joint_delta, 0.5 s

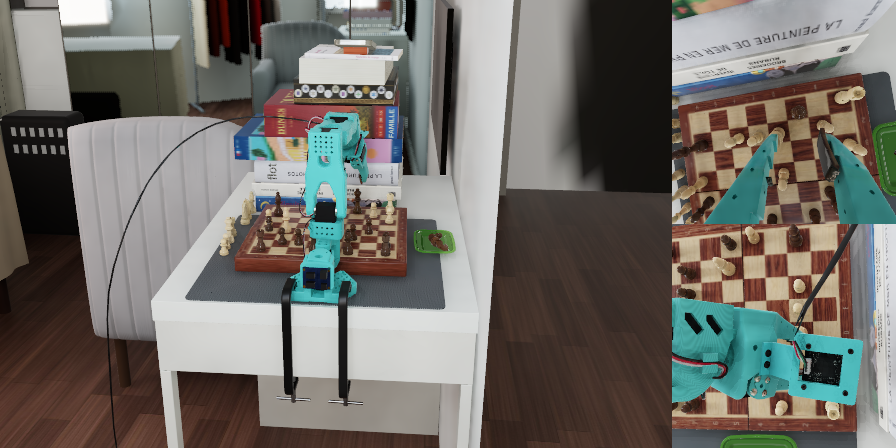R joints 3 -2 6 53 -93, 272 -27 104, 57 -3 -82, -13 -99 -6, 23. Camera -1045 -149 492, 93 11 -34, 12 -99 -1

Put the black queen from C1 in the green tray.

R508573459471499499
